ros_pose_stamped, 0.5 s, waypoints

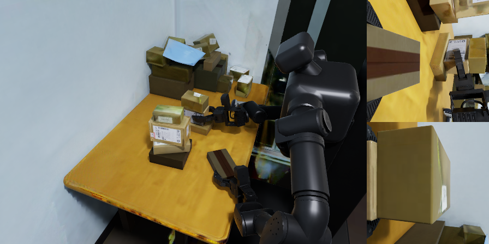R 483 -157 88, 97 -4 -26, -4 -100 1, 78. L 231 113 18, 60 -72 -34, -77 -64 -1, 98. Camera 108 913 906, 31 -73 -61, -92 -39 0
right_pose: {position: {x: 0.4831, y: -0.1567, z: 0.0880}, orientation: {x: 0.793, y: -0.014, z: 0.609, w: 0.014}}
right_gripper: {position: 0.0775}
left_pose: {position: {x: 0.2308, y: 0.1133, z: 0.0180}, orientation: {x: 0.740, y: -0.351, z: 0.521, w: 0.241}}
left_gripper: {position: 0.0980}

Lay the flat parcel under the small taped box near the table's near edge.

right_pose: {position: {x: 0.4720, y: -0.1557, z: 0.0904}, orientation: {x: 0.793, y: -0.015, z: 0.609, w: 0.014}}
right_gripper: {position: 0.1074}
left_pose: {position: {x: 0.2304, y: 0.1124, z: 0.0286}, orientation: {x: 0.731, y: -0.351, z: 0.530, w: 0.248}}
left_gripper: {position: 0.1078}
